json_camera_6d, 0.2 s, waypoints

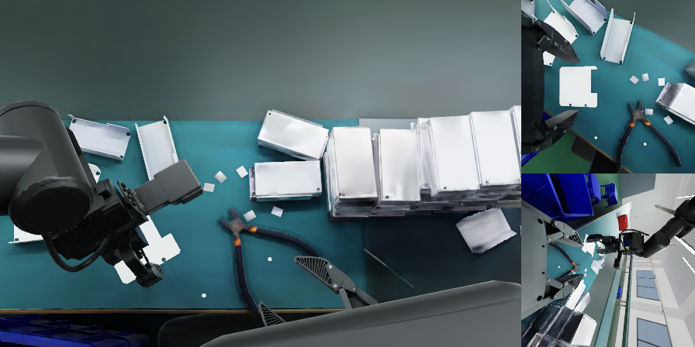R 29 138 706, -76 -53 39, 62 -76 18, 69. L -188 102 832, 1 23 97, 52 83 -20, 107. Camera 836, 0 -22 -97
{"right": {"position": [0.029, 0.138, 0.706], "rotation": [-0.203, -0.372, -0.906, 0.620, -0.764, 0.175], "gripper": 0.069}, "left": {"position": [-0.188, 0.102, 0.832], "rotation": [0.857, -0.503, 0.112, 0.515, 0.834, -0.198], "gripper": 0.107}}

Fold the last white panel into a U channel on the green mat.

{"right": {"position": [0.029, 0.138, 0.706], "rotation": [-0.200, -0.372, -0.907, 0.624, -0.762, 0.175], "gripper": 0.070}, "left": {"position": [-0.188, 0.105, 0.841], "rotation": [0.857, -0.502, 0.112, 0.515, 0.834, -0.198], "gripper": 0.108}}
